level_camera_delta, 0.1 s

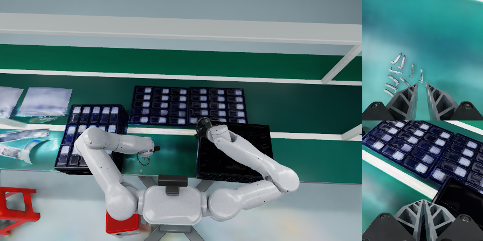R 126 1059 494, -27 80 54, 89 0 45, 0. L -189 1297 430, -4 98 20, 98 0 21, 10. Camera 1338, 1 89 46, 100 -1 0

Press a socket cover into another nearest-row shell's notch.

R500500500500500500500 L500506501500500500499
